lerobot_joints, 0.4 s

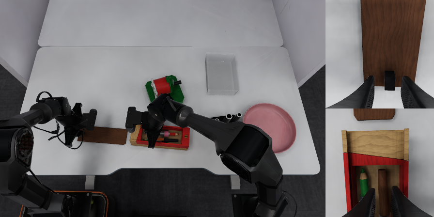R joints 51 120 -86 6 52 -39, 263 44 79, 1 19 -98, 100 -8 -1, 18. L joints 6 105 -47 -2 37 99, 277 318 34, 0 -1 -100, -100 8 0, 29. Camera -4 -4 876, 41 0 -91, 0 -100 0
{"right_j1.pos": 51.4, "right_j2.pos": 120.1, "right_j3.pos": -85.6, "right_j4.pos": 6.1, "right_j5.pos": 51.7, "right_j6.pos": -38.6, "right_grip.pos": 18, "left_j1.pos": 5.8, "left_j2.pos": 104.9, "left_j3.pos": -47.1, "left_j4.pos": -1.6, "left_j5.pos": 37.2, "left_j6.pos": 98.9, "left_grip.pos": 29}

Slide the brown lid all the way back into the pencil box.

{"right_j1.pos": 51.4, "right_j2.pos": 120.1, "right_j3.pos": -85.6, "right_j4.pos": 6.1, "right_j5.pos": 51.7, "right_j6.pos": -38.6, "right_grip.pos": 17, "left_j1.pos": 5.8, "left_j2.pos": 107.0, "left_j3.pos": -45.8, "left_j4.pos": -1.8, "left_j5.pos": 33.9, "left_j6.pos": 99.1, "left_grip.pos": 28}
